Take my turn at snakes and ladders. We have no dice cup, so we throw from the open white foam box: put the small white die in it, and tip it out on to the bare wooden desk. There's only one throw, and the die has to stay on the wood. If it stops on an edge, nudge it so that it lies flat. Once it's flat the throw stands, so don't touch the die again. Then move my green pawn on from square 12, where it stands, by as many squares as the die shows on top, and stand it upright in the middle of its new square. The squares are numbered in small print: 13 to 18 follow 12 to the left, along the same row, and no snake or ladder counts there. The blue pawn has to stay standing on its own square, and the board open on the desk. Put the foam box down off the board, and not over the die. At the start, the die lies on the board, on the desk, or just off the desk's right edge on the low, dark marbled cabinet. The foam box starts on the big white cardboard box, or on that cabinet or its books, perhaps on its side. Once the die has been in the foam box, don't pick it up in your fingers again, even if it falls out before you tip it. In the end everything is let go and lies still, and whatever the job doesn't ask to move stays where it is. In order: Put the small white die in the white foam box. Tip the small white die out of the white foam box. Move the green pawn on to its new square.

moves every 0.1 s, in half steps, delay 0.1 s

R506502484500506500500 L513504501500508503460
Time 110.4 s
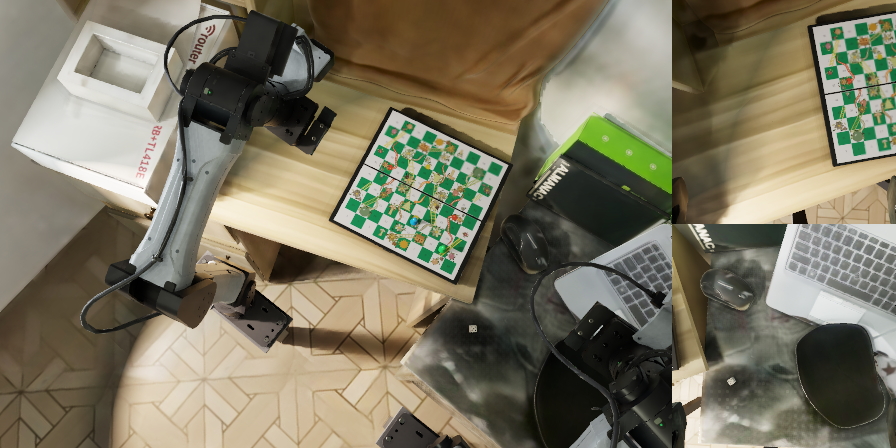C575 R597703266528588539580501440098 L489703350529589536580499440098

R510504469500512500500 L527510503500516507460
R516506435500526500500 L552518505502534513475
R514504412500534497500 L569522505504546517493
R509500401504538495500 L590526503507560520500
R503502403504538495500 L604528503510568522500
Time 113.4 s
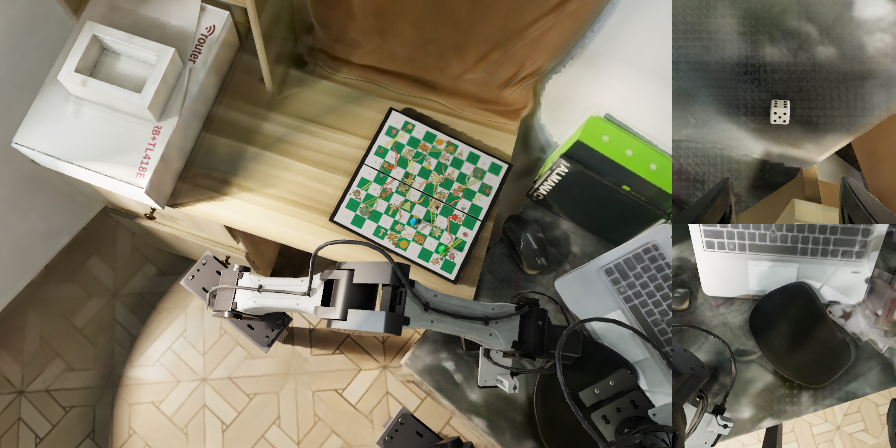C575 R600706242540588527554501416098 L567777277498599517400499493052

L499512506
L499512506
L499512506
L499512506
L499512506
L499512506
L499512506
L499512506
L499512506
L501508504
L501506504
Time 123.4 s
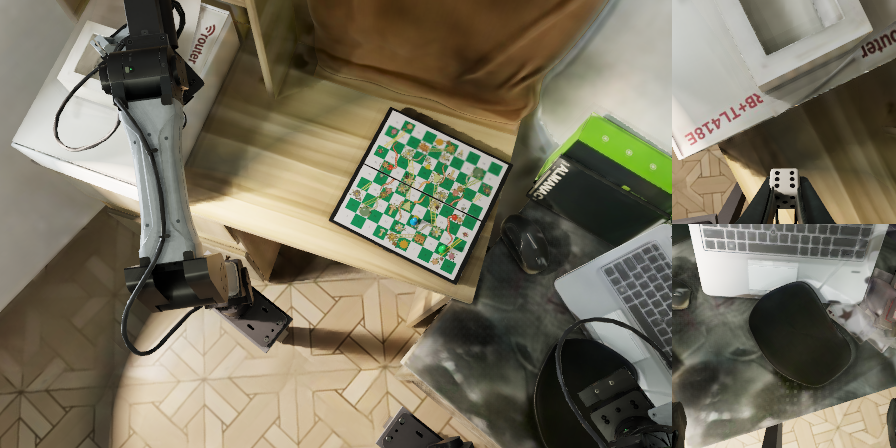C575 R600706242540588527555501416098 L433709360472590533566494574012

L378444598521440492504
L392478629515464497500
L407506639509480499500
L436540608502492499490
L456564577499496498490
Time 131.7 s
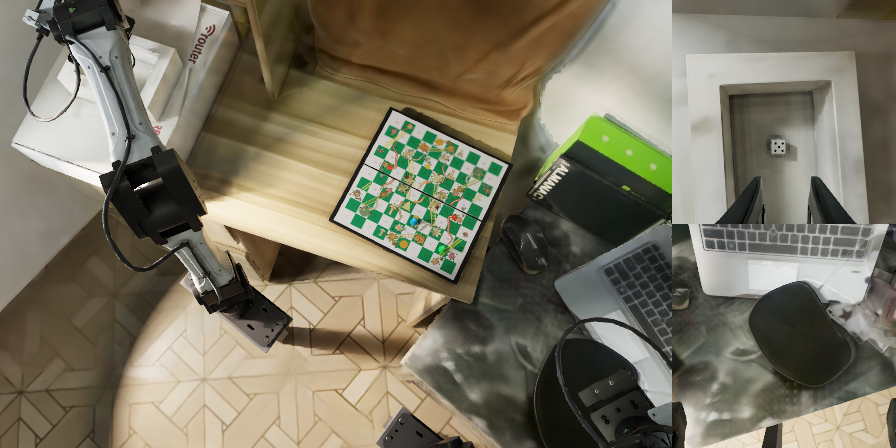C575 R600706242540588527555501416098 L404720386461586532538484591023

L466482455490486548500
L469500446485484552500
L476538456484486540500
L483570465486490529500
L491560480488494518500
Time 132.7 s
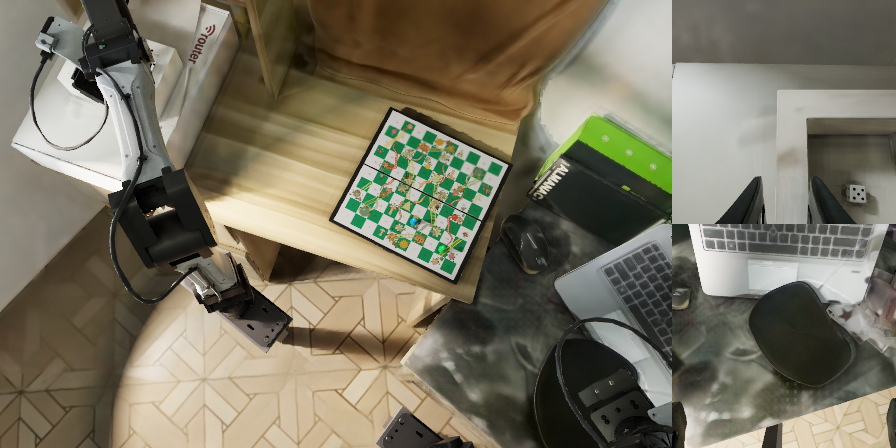C575 R600706242540588527555501416098 L397725376434572523532500595023

hold
hold
hold
hold
L500504500
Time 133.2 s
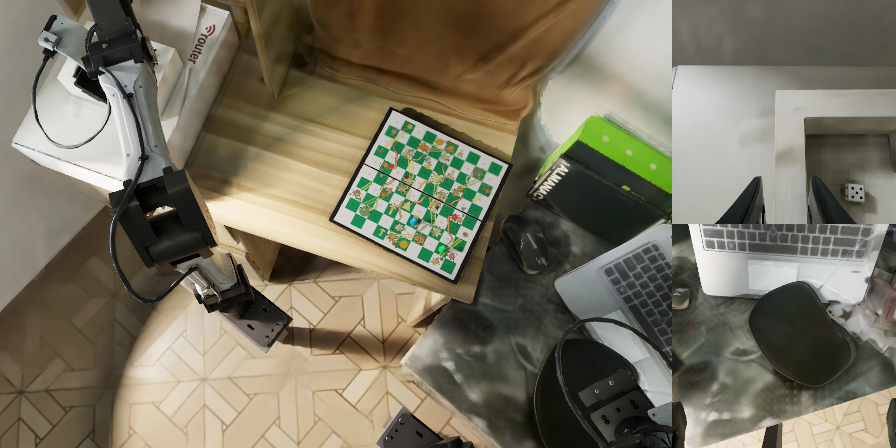C575 R600706242540588527555501416098 L398724377433570522532501595023

L500506500
L500506500
L500504500
hold
hold
hold
hold
L500504503
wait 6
L502524503499500498536
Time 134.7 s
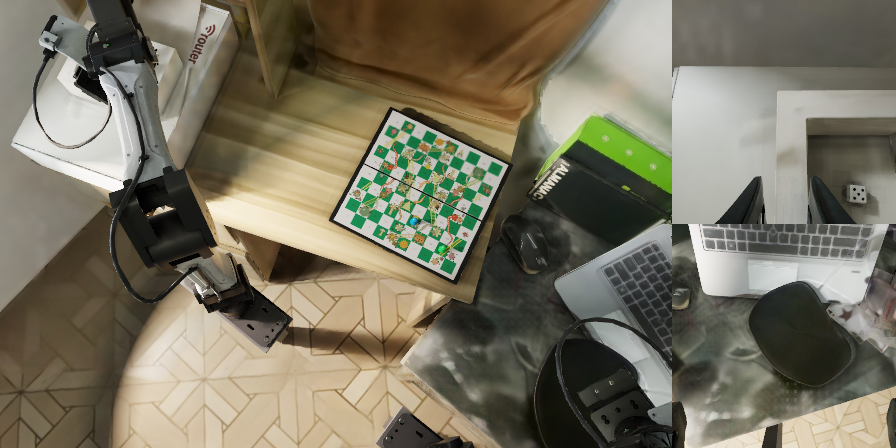C575 R600706242540588527555501416098 L397724377432570522532501595023

L505540504499500498536
L507542503496502498517
L506538501
L501534502
L503536500
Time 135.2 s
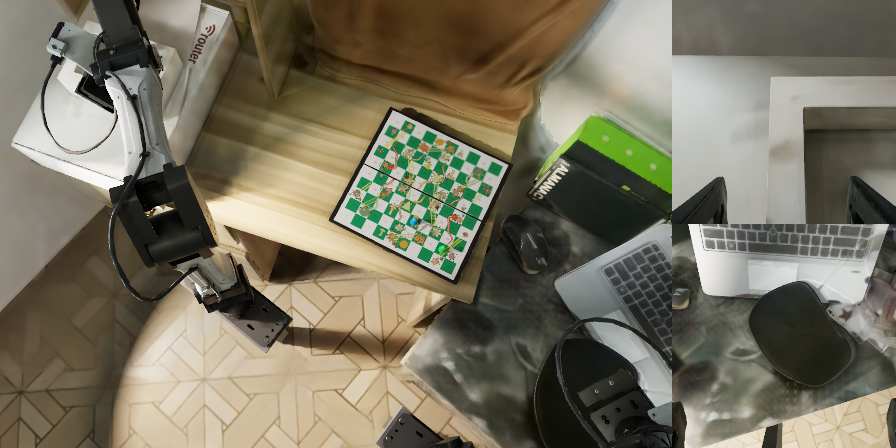C575 R600706242540588527555501416098 L398730377432570523532501595059

L503532500
L503526500
L503526500
L503526500
L503526500
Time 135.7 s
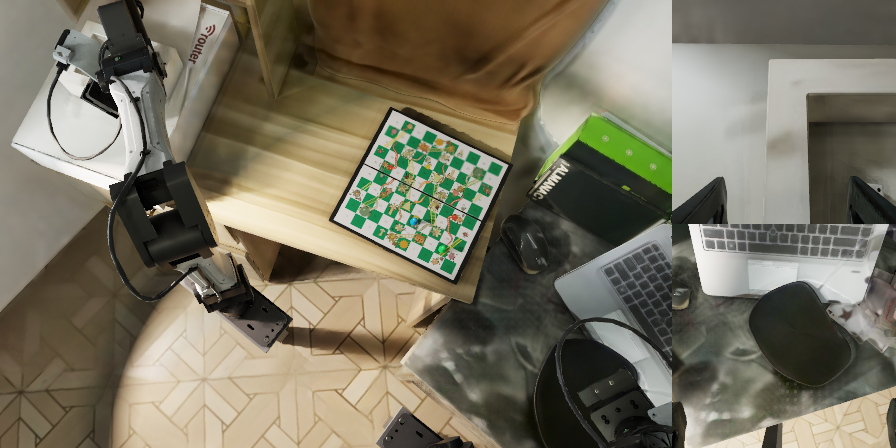C575 R600706242540588527555501416098 L398734377432570523532501595059

L501524502
L501520502
L503516500
L503514500
L501512502
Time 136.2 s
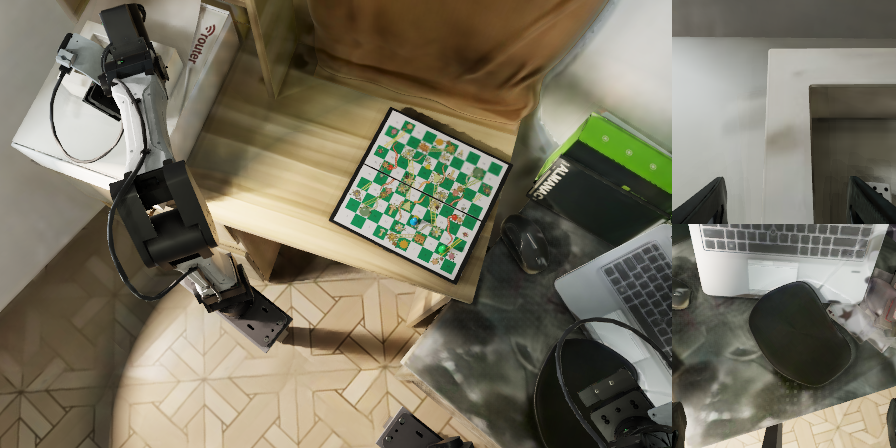C575 R600706242540588527554501416098 L398736377432570523532500595059

L501512502
L501512502
L501512502
L501512502
L501512502
L501510502
L501508502
L501504502
hold
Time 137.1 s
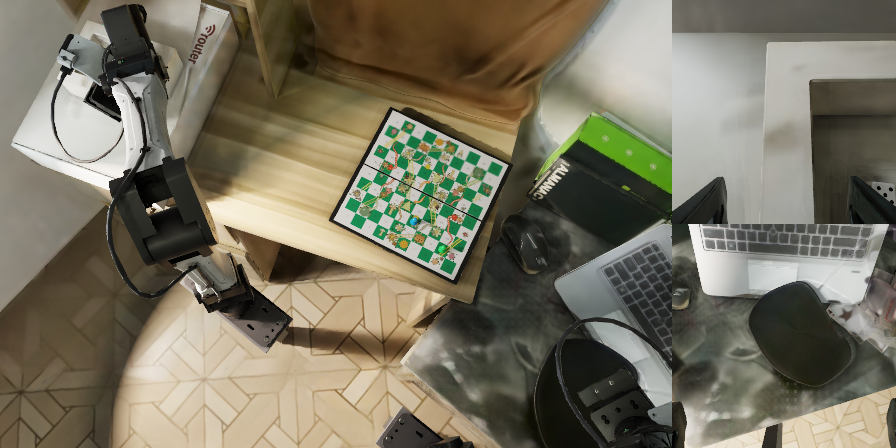C575 R600706242540588527554501416098 L398738377432570522532501595059

hold
L501502502500500500460
L501502502500500500460
L501500502500500500462
L502500499500500500478
L502500499500500500479
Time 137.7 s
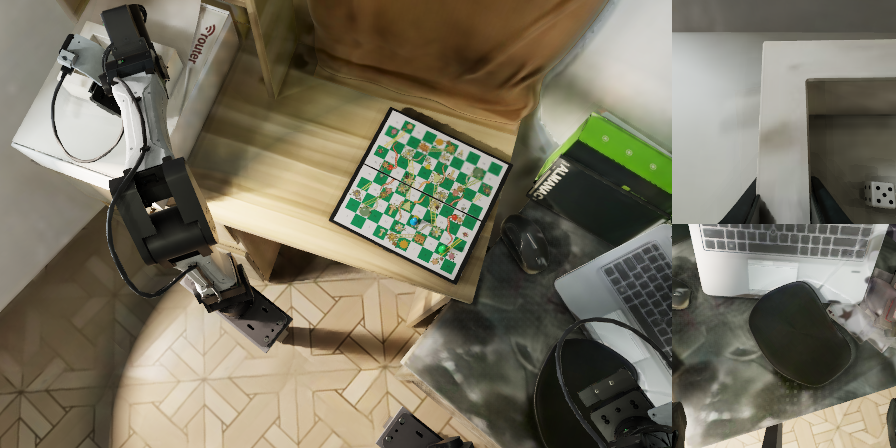C575 R600706242540588527554501416098 L398738377432570522532501595022

L502500499500500500479
hold
L502482499506500501490
L502464499510500503490
L498426490515500504490
L494390477518500505490
L503354452519500506490
L511332439520500508490
L539354416518502505490
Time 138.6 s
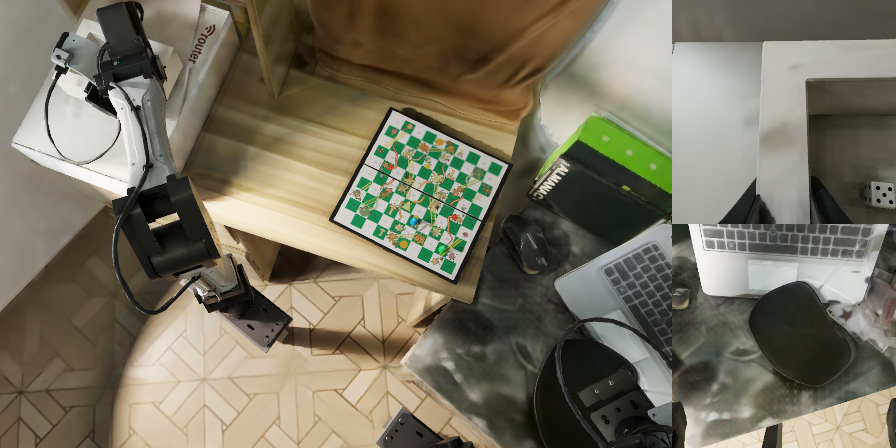C575 R600706242540588527554501416098 L400728372433571523533501594022

L565384408518504502490
L600428423518510490490
L626462446518514480490
L639496459513516469490
L642516462511518460490
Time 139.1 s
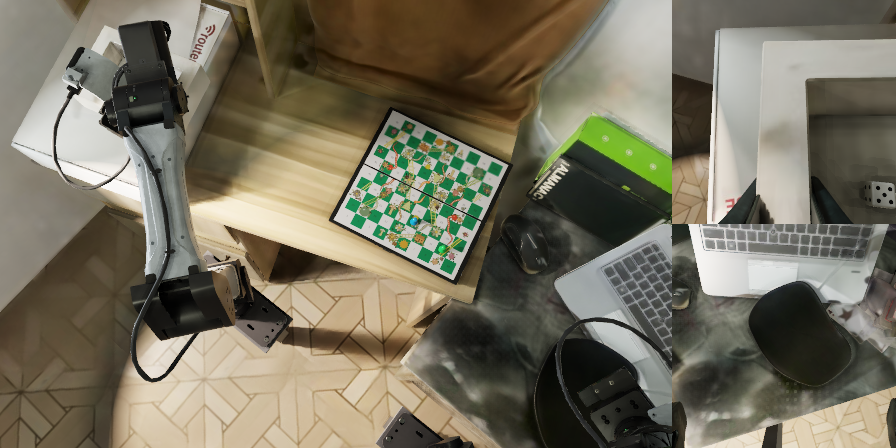C575 R600706242540588527554501416098 L419712356439573532542496591022

L642528459507516454490
L642532455503514452490
L641540450496512449490
L640546446491510448490
L636550439480506451490
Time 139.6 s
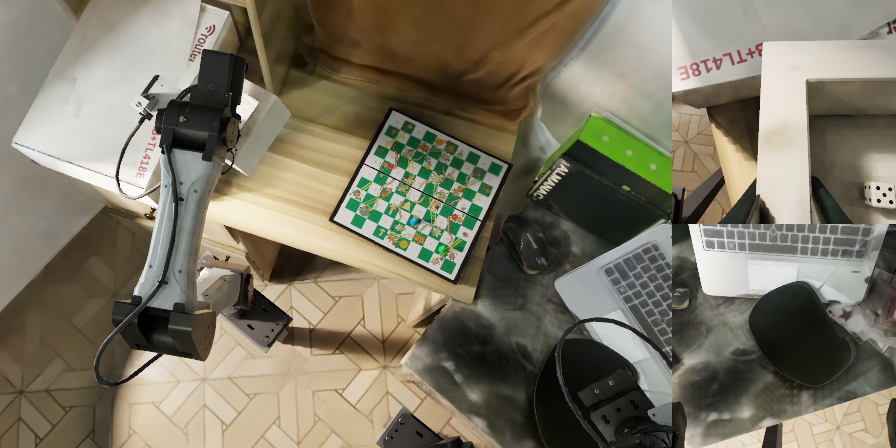C575 R600706242540588527554501416098 L449720347467587536556488582022

L635552435474506452490
L634558433466502458490
L633566432458500464490
L600564452454488469490
L569558469453478472490
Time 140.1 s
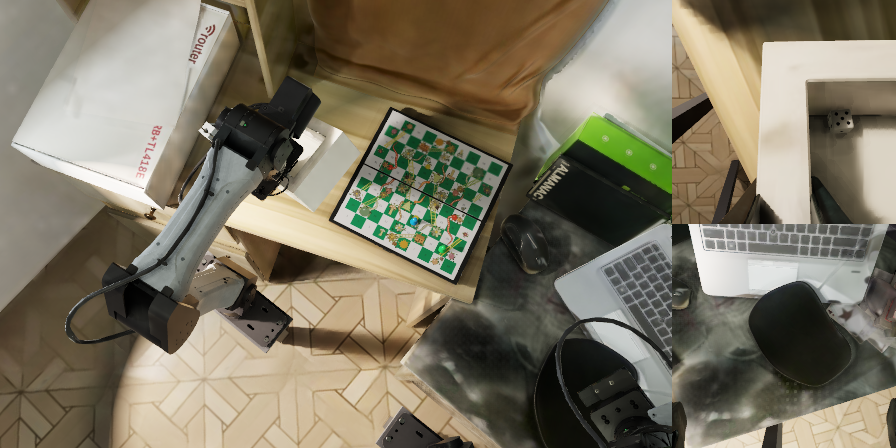C575 R600706242540588527554501416098 L476733335491598517561492578022

L541542489464476474490
L528530498473478475490
L516512499483484483490
L509502496491490487490
L507496495496494491490
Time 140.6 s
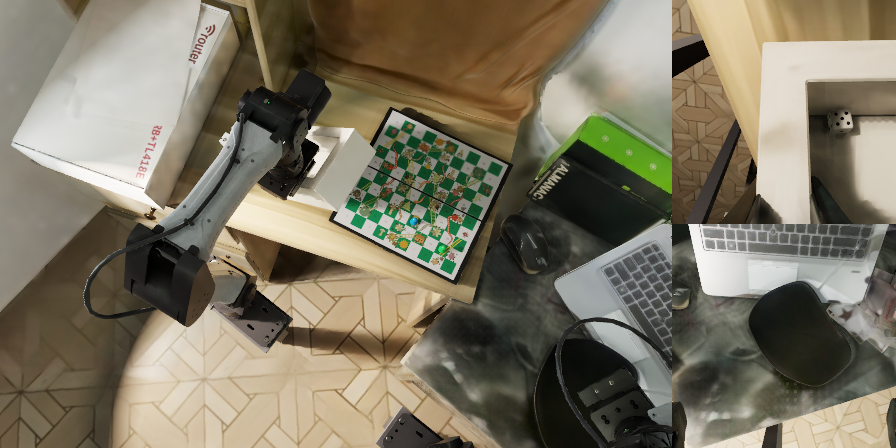C575 R600706242540588527554501416098 L483741334502600496553502585022

L503496498498494494490
L502494499498496494490
L500494500499496496490
L500494500499496496490
L500494500
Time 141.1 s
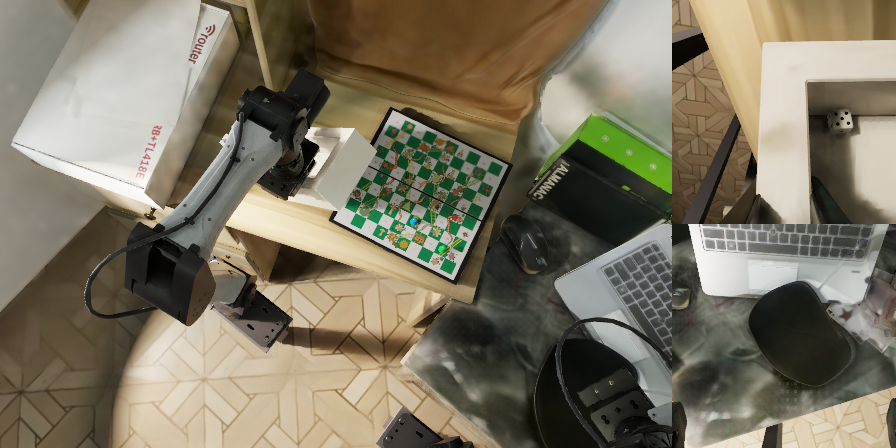C575 R600706242540588527554501416098 L484741333503600495552503585022

L500494500
L500494500
L500494500
L500496500
L500496500
L500496500
L500496500
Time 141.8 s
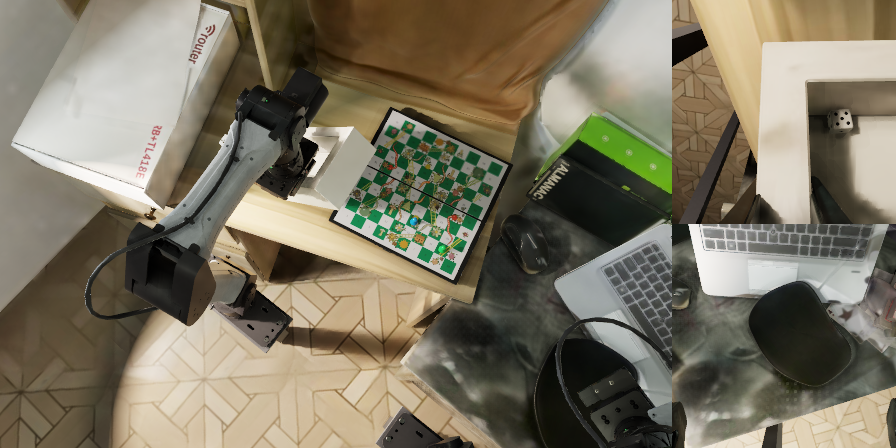C575 R600706242540588527554501416098 L484741333504600494551503586022

L500496500
L500496500
L500496500
L500496500
L500496500
L501496502
L501496502
L501496502
L500496503
L501496502
L504500512496492488490
L510504522488484476490
L514510527485480469490
L522516531484482463490
L523518530484484460490
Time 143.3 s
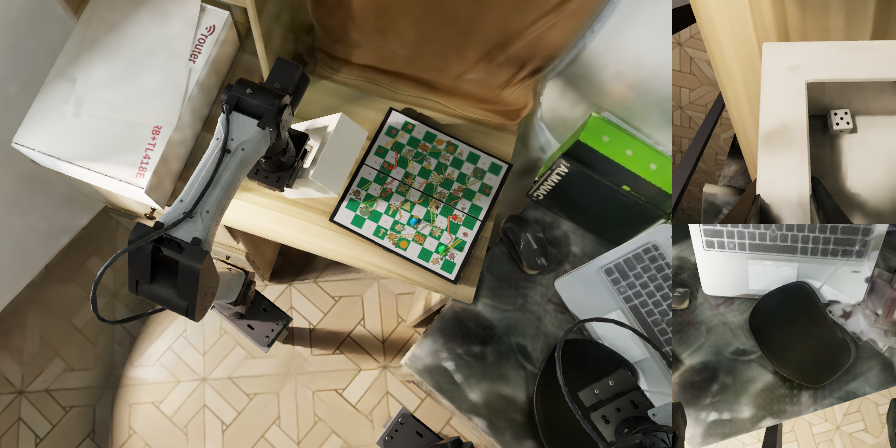C575 R600706242540588527554501416098 L483741336516598491540502592022

L524522527483486458490
L523526523482486457490
L521530517481486455490
L521530517482484454490
L521530517485484454490
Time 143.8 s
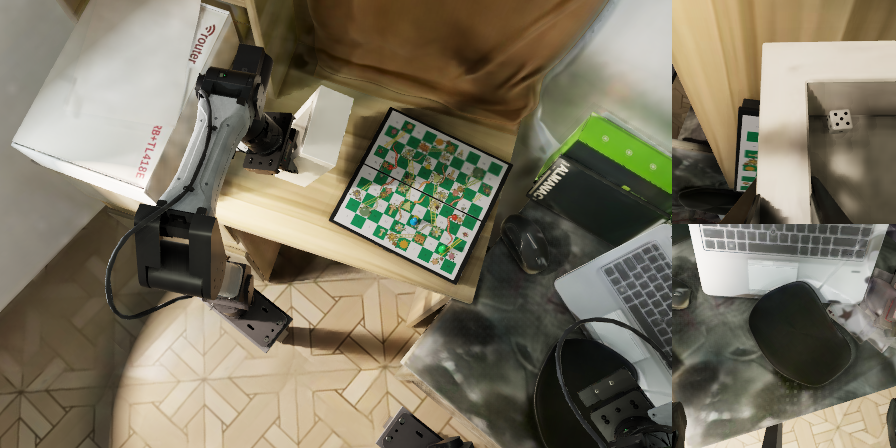C575 R600706242540588527554501416098 L485745344542590489525500597022

L520530518487484453490
L519528516488484452490
L519526516490484451490
L519522516490484451490
L518518515492482450490
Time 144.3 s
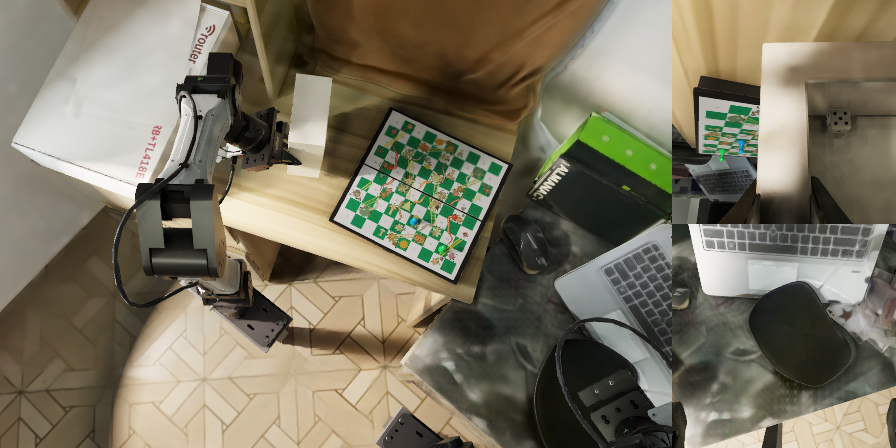C575 R600706242540588527554501416098 L486750350566575494509500600022

L518518515494482450490
L516516513496482449490
L517512510496482452490
L515508504492486461490
L513496501493484459490
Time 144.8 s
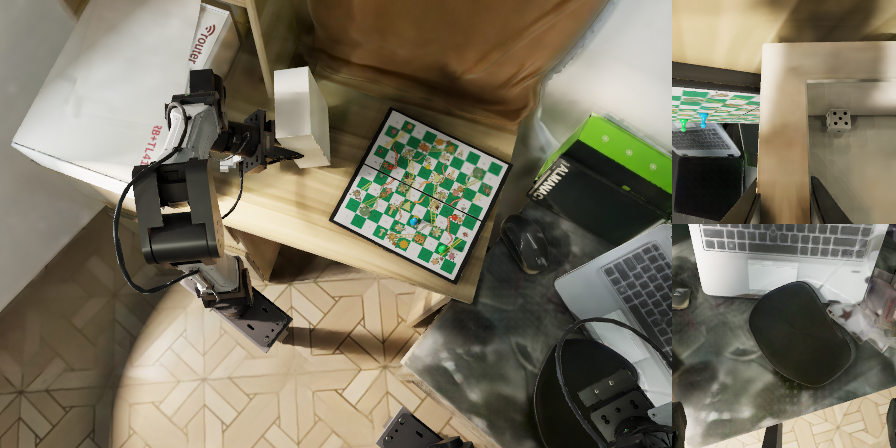C575 R600706242540588527554501416098 L486754355583555505496497600022

L510492503496482456490
L505484497496480452490
L505476489495480447490
L506476488493488459490
L509476489492494471490
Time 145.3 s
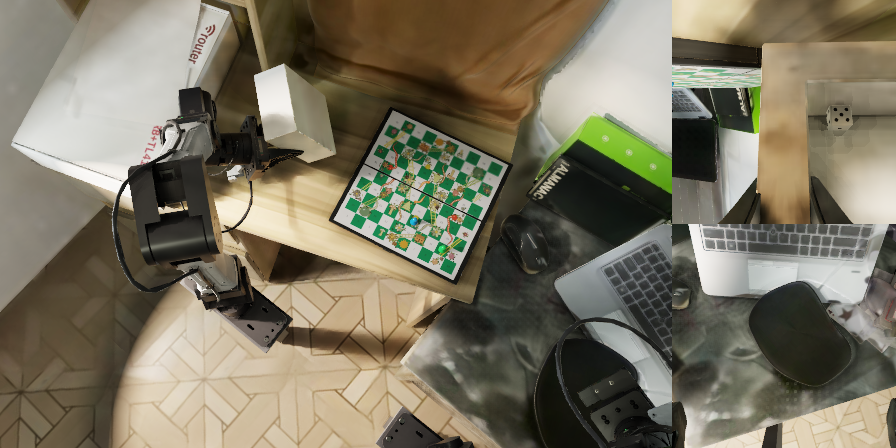C575 R600706242540588527554501416098 L486754356592535518482497598022

L510480493497500482490
L507488493498500487490
L504492492499500491490
L504494492499500491490
L504494492500500493490
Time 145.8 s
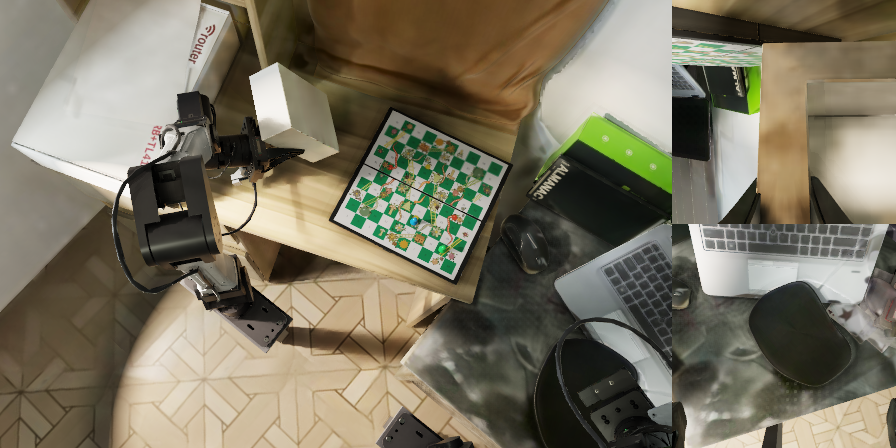C575 R600706242540588527554501416098 L486752356594529519480501598022

L504494492500500493490
L504496492498500494490
L504496492500500493490
L504496492500500493490
L504494492500500493490
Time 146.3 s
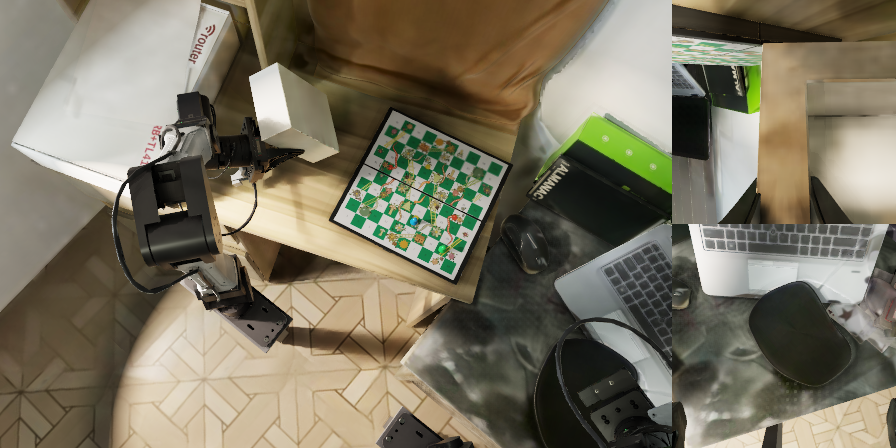C575 R600706242540588527554501416098 L486752356594529519480501598022

L505494494501502494490
L504494495501502494490
L504494495501500494490
L505494497503500493490
L504494495501502494490
L504496492500502493490
L504494495501502494490
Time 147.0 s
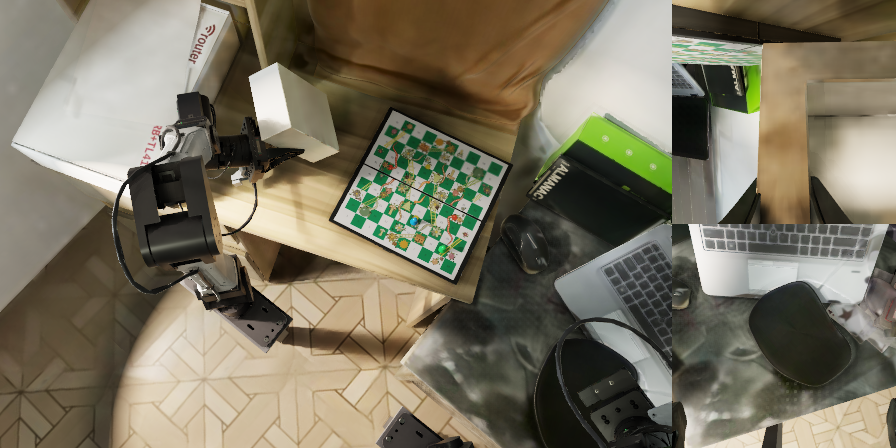C575 R600706242540588527554501416098 L486752356594528519480502598022

L503494498504502495490
L503494498504502495490
L503494498504500495490
L503494498504500495490
L504496495501502494490
L504496495501502494490
L504496495501502494490
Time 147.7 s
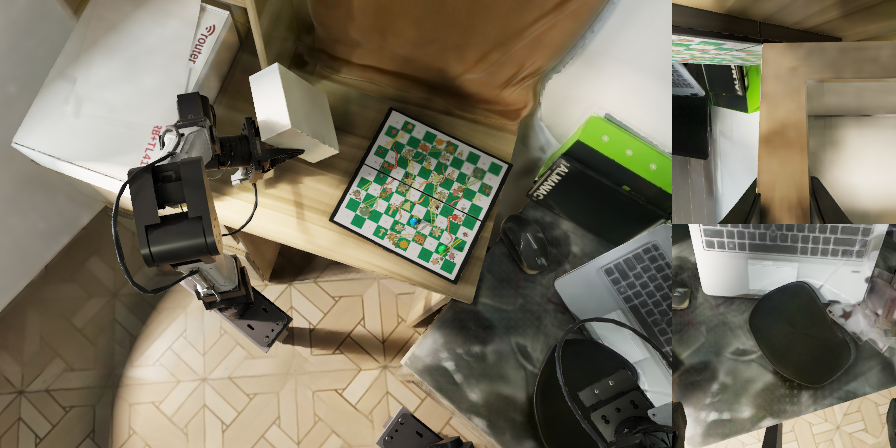C575 R600706242540588527554501416098 L486751356594528519480501598022

R500500500500500500460 L503480500510502498490
R500500500500500500460 L502462503517502500490
R500500500500500500460 L498452487513508515490
R500500500500500500470 L494448470505514531490
R500500500500500500482 L480448453508526550490
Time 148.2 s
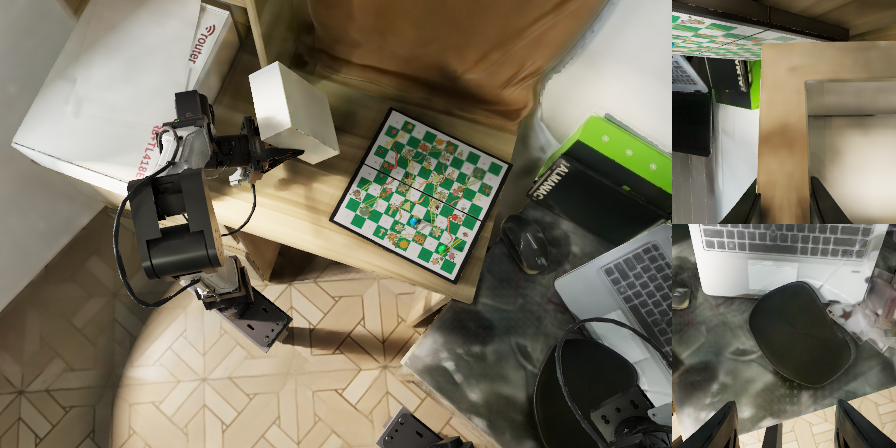C575 R600706242540588527554501416041 L487746353593532517481504598021

L465448444515534563490
L440456456530536571490
L418464474541536576490
R500506517501496502500 L403470487542532578490
R501510536500492503500 L395472493539532577490
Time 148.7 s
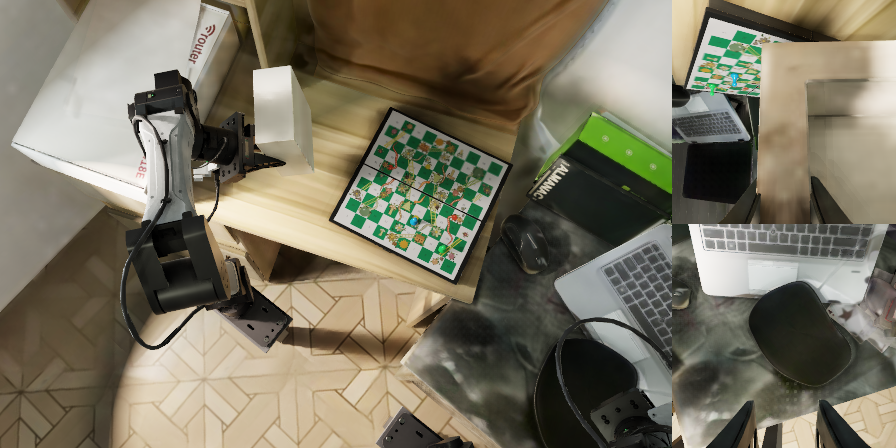C575 R600706242540588527555501416030 L478733343577564506497495600022

R498522570499484506500 L393470497535530578490
R498534592499482508500 L392466502531528579490
R486548612495480511500 L391460508527524581490
R472558624494478512500 L389454512523520582490
R455560627494480512500 L387446516520516584490
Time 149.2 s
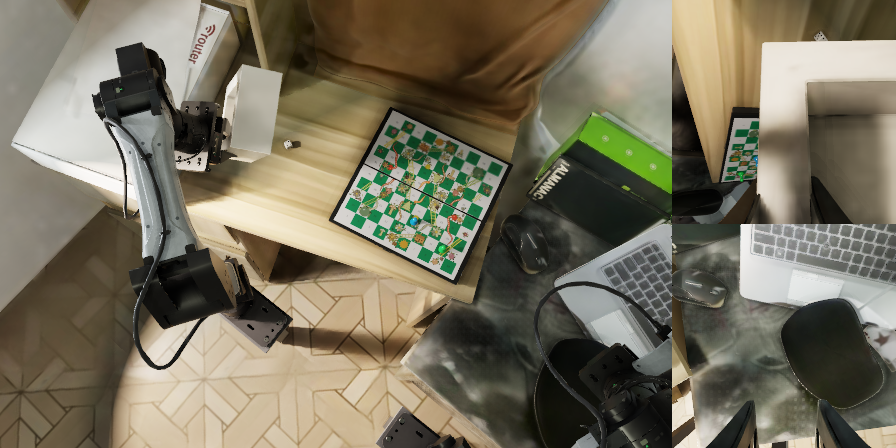C575 R597710260532588534569503428030 L459723344540590515517476596022

R444560622492482510500 L383442518515512585490
R428560614491482509500 L382438526511508585490
R421560607490484507500 L379438533506506586490
R408562596491484504500 L374456554502502584490
R402562590491484501500 L368470573500500583490
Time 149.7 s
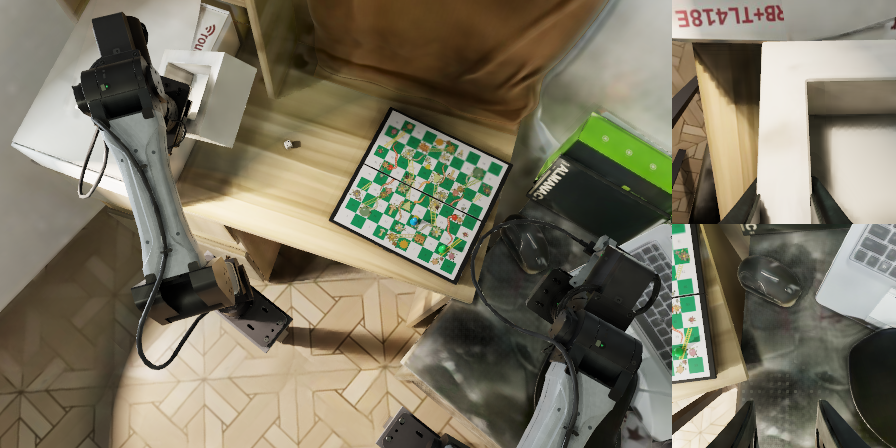C575 R582720287520591537583505445030 L438710349493596528532476592022

R393562577491486501500 L367500588497496576490
R387562569491486501500 L371524591492496569490
R390574560490488500500 L373548584488492562490
R395588556489490498500 L377568572480490558490
R437602542486496498500 L385584551477488550490
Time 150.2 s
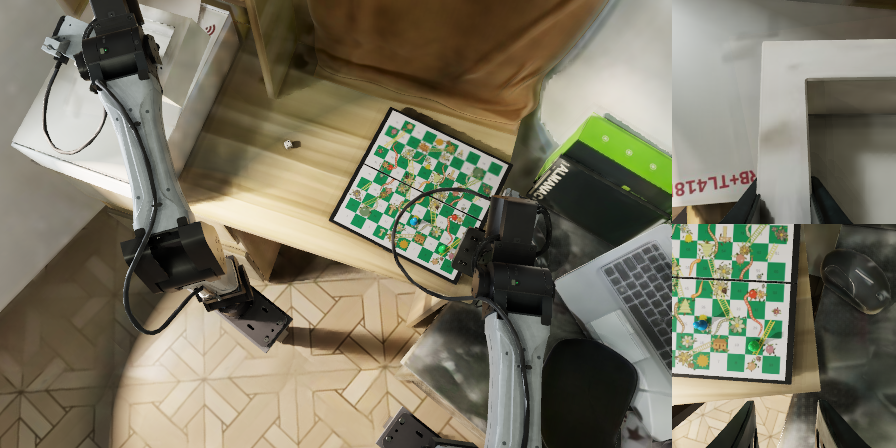C575 R557731304511592538592505461030 L415710371453581534537483591022

R472610529483502497500 L399590534475488544490
R499596516485506496500 L432596511477492533490
R506580508488506496500 L457600498479494522490
R504550502492504496500 L478594489482498513490
R503530498495502496500 L485586489484498509490
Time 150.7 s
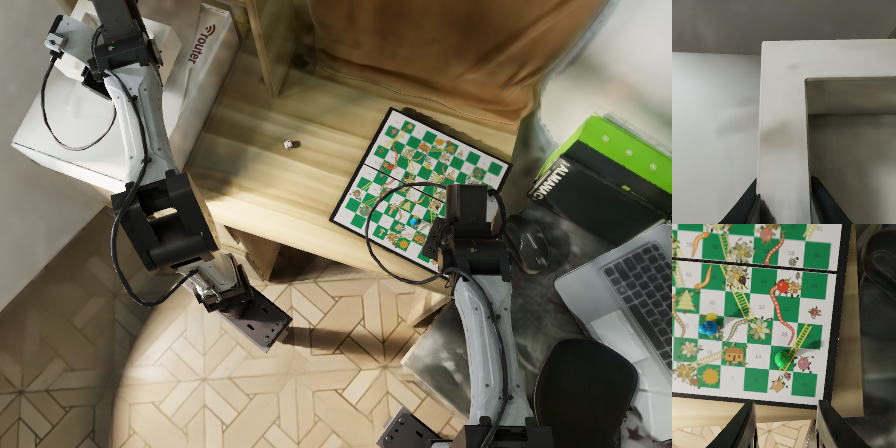C575 R551747310511594532593502462030 L400727379435571527533494594022

R502520496 L490570490485500506490
R502518496 L491558491486500505490
R502516496 L493540493489500505490
R502514499 L493530493489500505490
R502514499 L493524493489500505490
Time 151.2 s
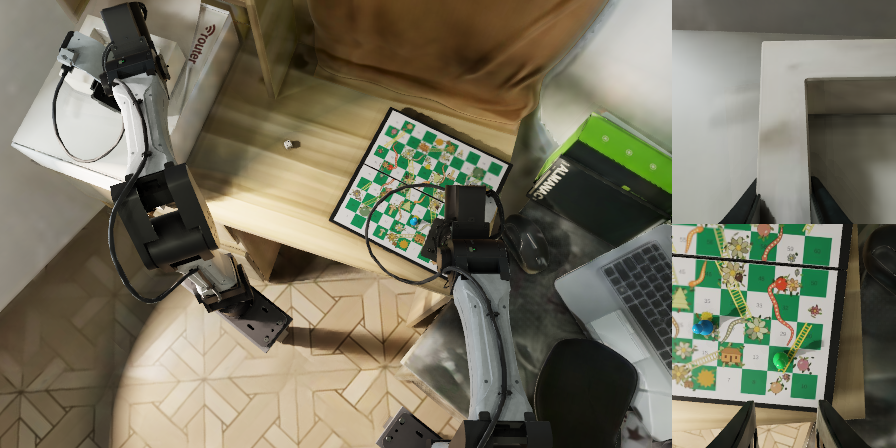C575 R551749310511594531592502462030 L400736378434571526533496594022

R502512499 L491520494489500505490
R500512497 L493520493489500505490
R499512498 L492520496489500505490
R499510498 L492520496489498505490
R499510498 L494520495489498505490
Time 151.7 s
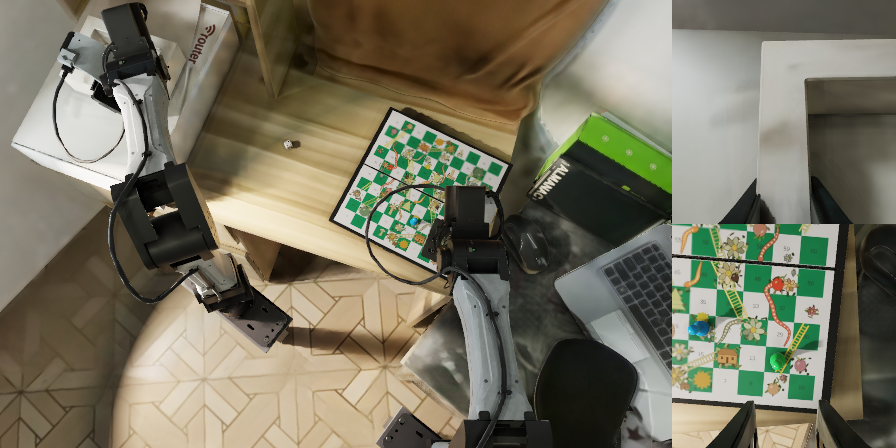C575 R552749310512594531592501462030 L400736378434571526533496594022

R499510498 L492520496489500505490
R497510500 L494518495491500504490
R498510501 L494518495491500504490
R498508501 L494518495491500504490
R497508500 L494518495491500504490
R497508500 L494518495491500504490
R497508500 L494518495491500504490
R497508500 L495516496491500504490
R497508500 L495512496492500503490
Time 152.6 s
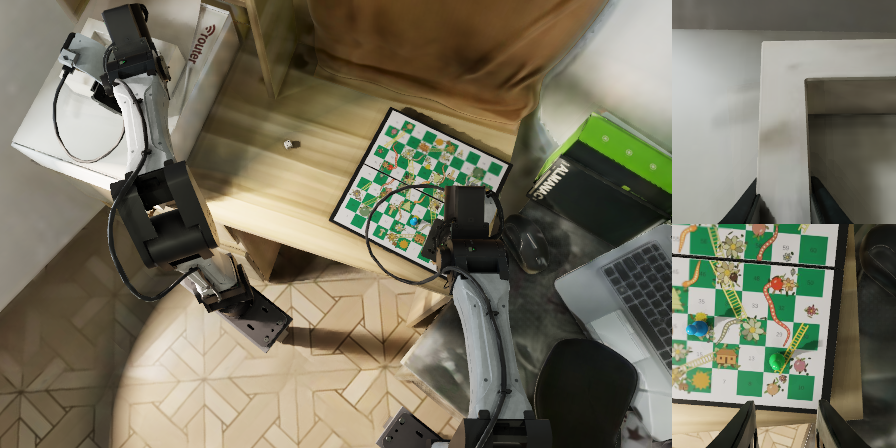C575 R552750310512594531592501461030 L399737378434571524533499594022

R497508500 L497506500
R499506498 L500506500
R500504500 L500506500
L500506500
L500506500
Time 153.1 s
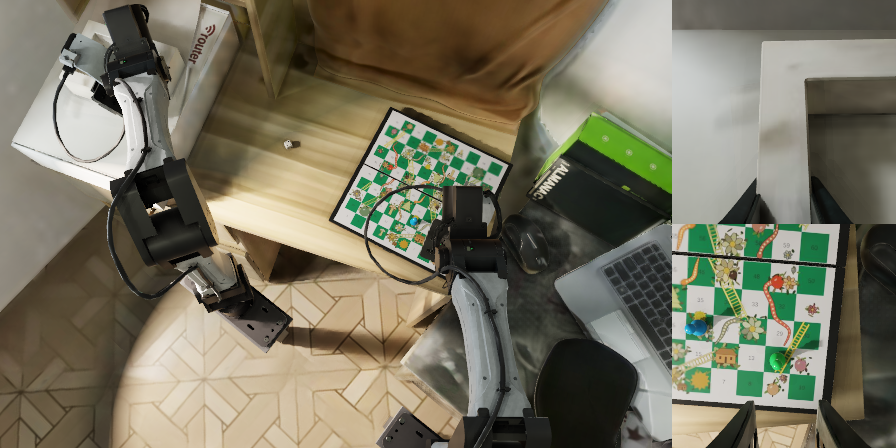C575 R551750309512595530592500461030 L399738378433570523533500594022

L500506500
L500506500
L500506500
R497508502500516500500 L500506500498500501539
R493518505500532500500 L500504500498500501539
R492528506500544500500 L502504499500500500528
R494532509503550500500 L502496499
R502532510504540499500 L503462500510500503500
R507534510504528499500 L503430500515500504500
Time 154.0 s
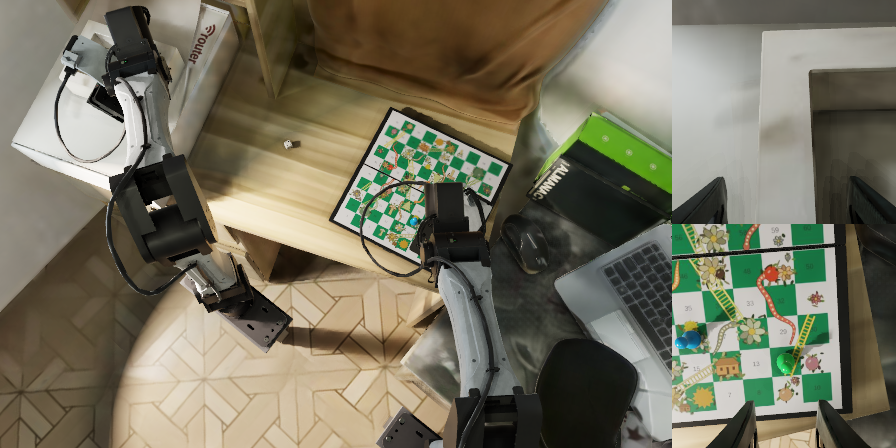C575 R549756310518595526584499445030 L399740377433571521533503594059

R510536503502516499500 L501406502522500507500
R509538499497510500500 L502384506525500507500
R508532497 L500380507523500506500
R509526499 L502392506518500505500
R509522499 L503410505517500503500
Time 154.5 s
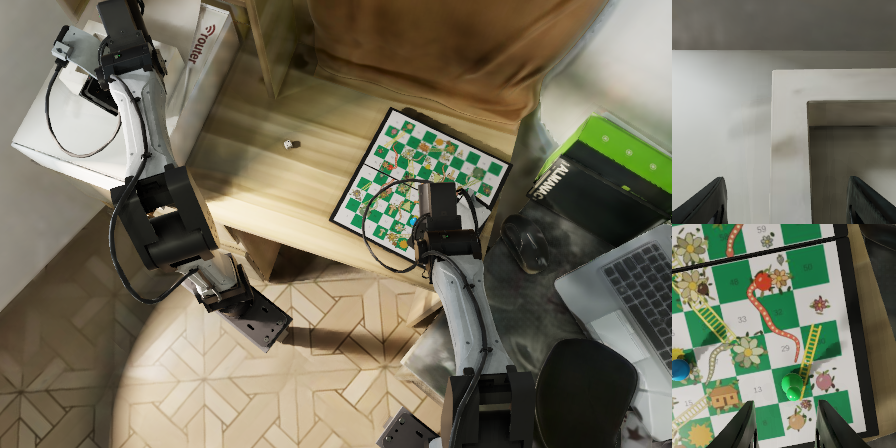C575 R549763312520595525578500438030 L399730377432569523533500595059

R508518497 L502420503515500504500
R508516497 L502428503514500502500
R508514497 L504434502514500502500
R506510498 L502442503514500502500
R508514497 L504452502513500501500
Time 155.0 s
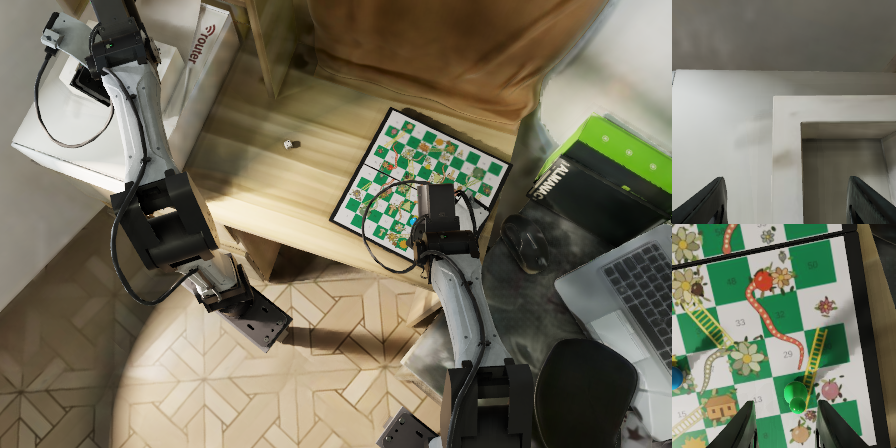C575 R549765313520595525578500438030 L398723377431569524532499595059

R508518497 L504458502513500501500
R508522497 L504460502513500501500
R509518496 L504462502511502502500
R509512496 L504462502511500502500
R508506497 L504462502511500502500
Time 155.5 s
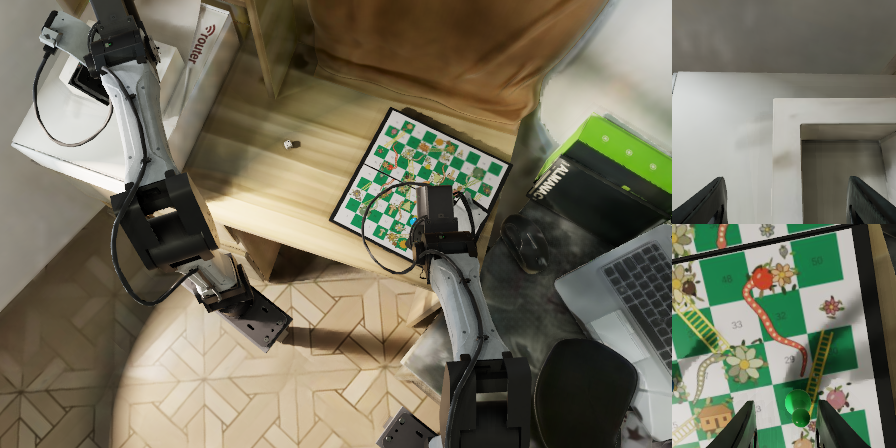C575 R549768313520595525578500438030 L398722377431568524533499595059

R508504497 L504462502513500501500
R508504497 L504462502513500501500
R508504497 L504462502513502501500
R508504497 L504462502513500501500
R508504497 L504462502513500501500
R508502497 L504462502513500501500
R506500498 L504462502513502501500
L504462502513502501500
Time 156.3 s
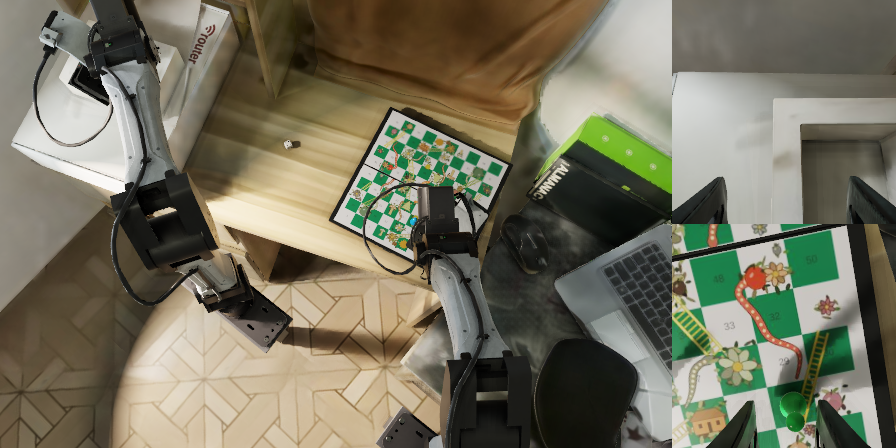C575 R550769312520595525578500437030 L398722377431568524532499595059

L504464502511502502500
L504464502511500502500
L504464502511500502500
L503464500511500502500
L504468499510502500500
L504468499510502500500
L504468499510500500500
L504468499510500500500
L504468499510500500500
L504468499510502500500
L504468499510502500500
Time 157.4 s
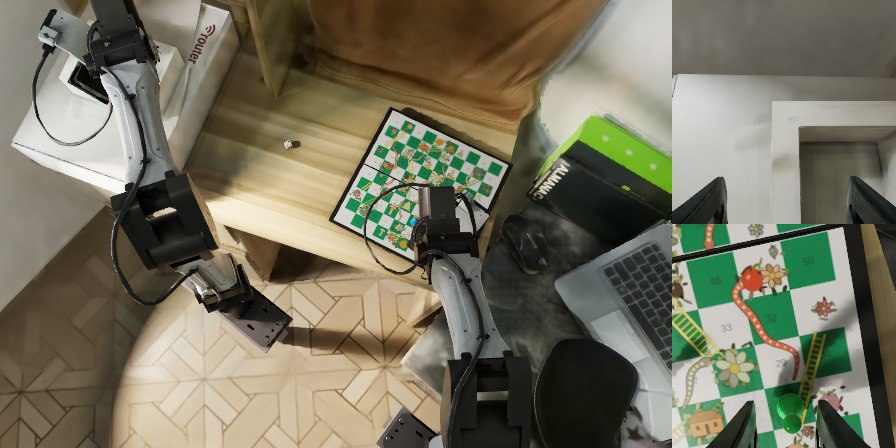C575 R550769312521595525578500437030 L398721378431568525533499595059

L504472499510502500500
L504476502508500501500
L504478502507500500500
L503478500507500500500
L503480500507502500500
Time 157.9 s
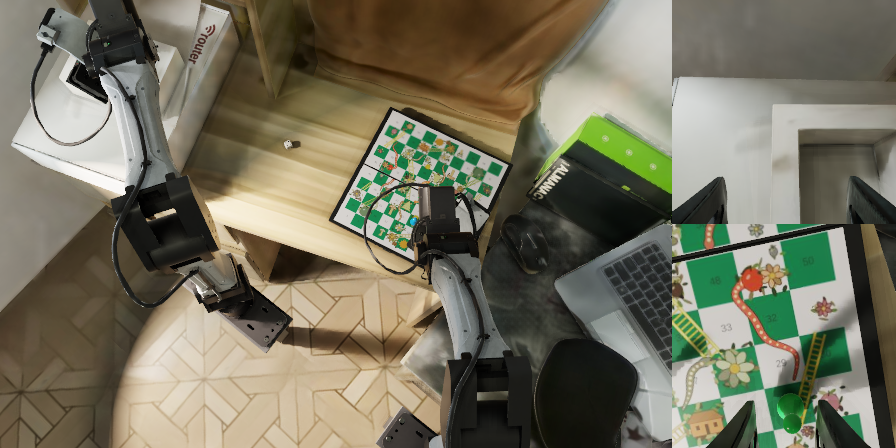C575 R550769312521595525578500437030 L398720378431568525533498595059

L504482499507502500500
L504484499507502500500
R500500500500498500475 L504484499507500500500
R500500500500498500475 L504484499507500500500
R500500500500500500491 L504484499507502500500
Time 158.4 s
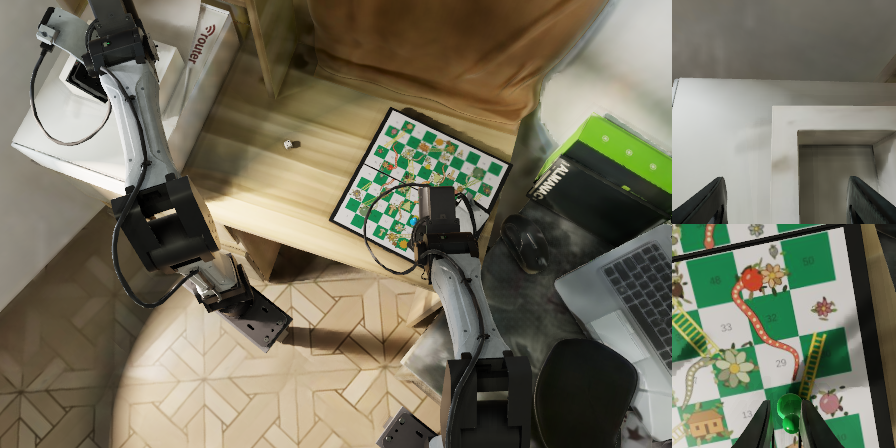C575 R550769312521595525578499437011 L398719378431567526533498595059

L504484499507502500500
L504484499507502500500
L504484499507500500500
R500470510510500500500 L504484499507500500500
R499442520518500502500 L504484499507502500500
R490422524518500502500 L503484500507502500500
R480406531516500501500 L504486499507502500500
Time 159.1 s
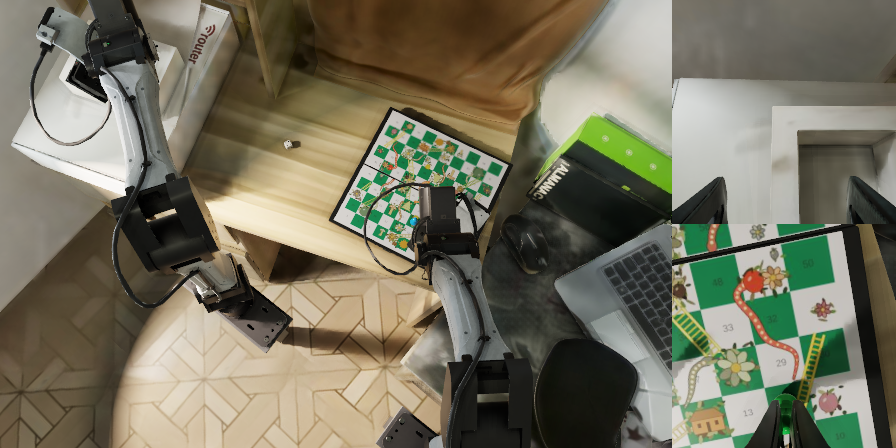C575 R551767312520594526578500438007 L398719378431567526533497595059

R455422544511500502500 L504486499507500500500
R431442555508500501500 L504486499507500500500
R415468552504502502500 L504486499
R412492545498504501500 L504486499
R441496531498506501500 L504486499
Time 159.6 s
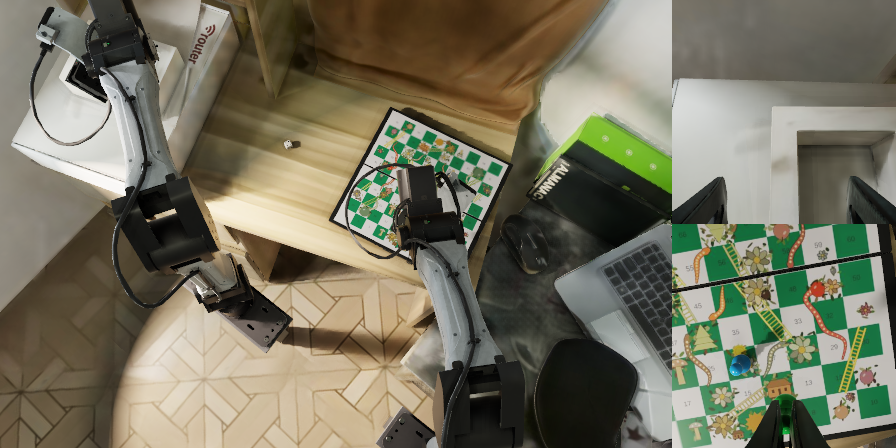C575 R541758318520594527580500440007 L398719378431567526533497595059

R452504529503508500500 L504488499
R460512526504508502500 L503492500
R460518523503506500500
R467520518
R478516520506504501500
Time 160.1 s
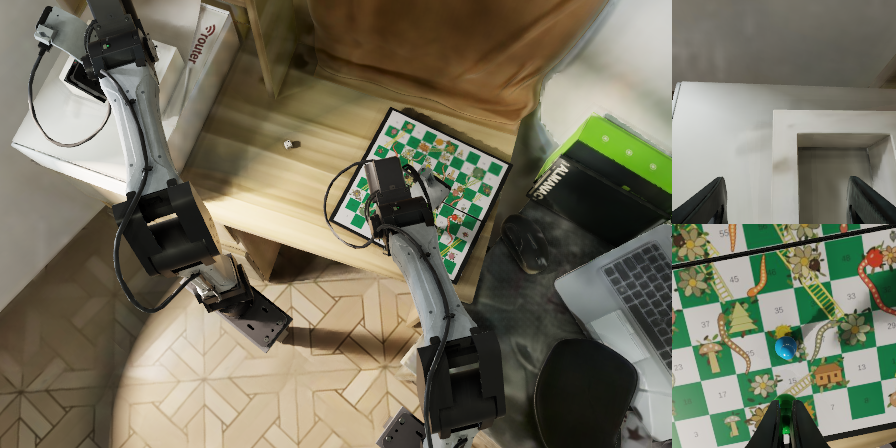C575 R533763320521595523579497438007 L398717377430566527532496594059

R485512518507504503500 L502502503
R488516511
R489520505
R490526500
R490530497
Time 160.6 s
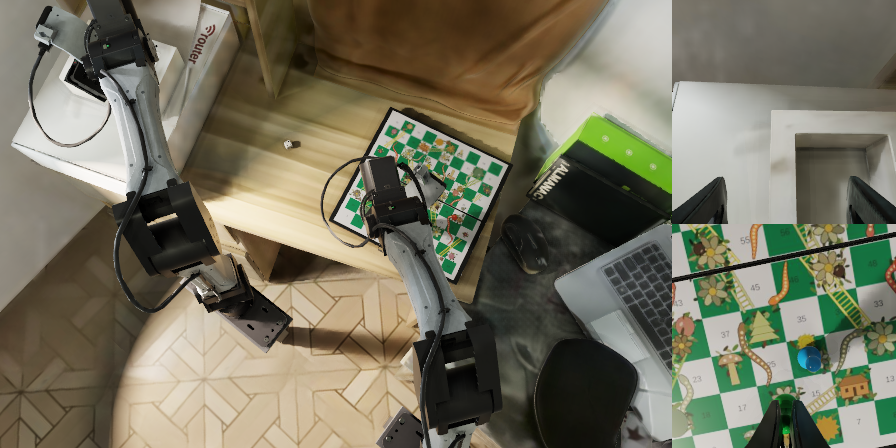C575 R532765323521594526578500438007 L398717377430566528532495594059

R490530497
R490522497
R490516497
R492512499
R490510500
